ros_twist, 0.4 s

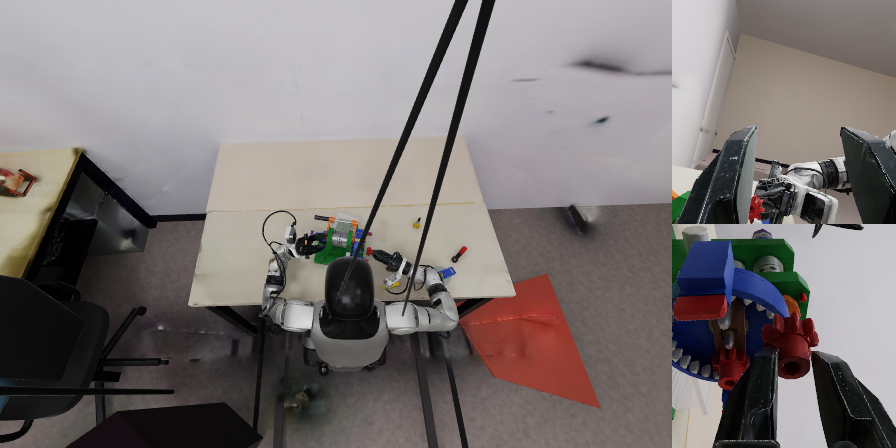R 259 -96 131, 43 90 11, -6 -10 99, 17. L 256 81 232, 4 -86 51, -97 9 23, 42. Camera -179 24 1119, 49 2 -87, 1 -100 -1

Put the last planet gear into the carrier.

right_twist: {linear: {x: 0.006, y: 0.015, z: -0.042}, angular: {x: -0.12, y: 0.05, z: 0.02}}
right_gripper: {position: 0.000}
left_twist: {linear: {x: 0.000, y: 0.000, z: 0.000}, angular: {x: 0.00, y: 0.00, z: 0.00}}
left_gripper: {position: 0.042}
